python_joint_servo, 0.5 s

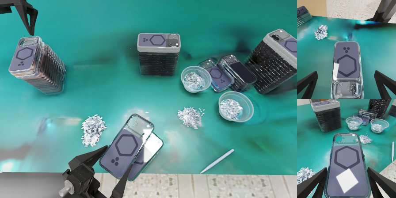R joints -20 7 21 -79 -14 10 33, 548 -55 163, 78 44 -45, 49 -87 0, 70. L joints 81 -52 -114 55 -21 -56 77, 417 398 222, -23 -68 -69, -94 33 -1, 98. Camera 606 -110 512, 20 40 -90, 89 -46 -1
right.servo_j([-0.346, 0.124, 0.369, -1.387, -0.248, 0.173, 0.572])
right.gripper.move(0.070)
left.servo_j([1.412, -0.914, -1.984, 0.961, -0.375, -0.972, 1.340])
left.gripper.move(0.098)

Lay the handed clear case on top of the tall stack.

right.servo_j([-0.343, 0.117, 0.391, -1.438, -0.264, 0.191, 0.611])
right.gripper.move(0.065)
left.servo_j([1.420, -0.888, -1.967, 0.993, -0.333, -1.020, 1.277])
left.gripper.move(0.100)
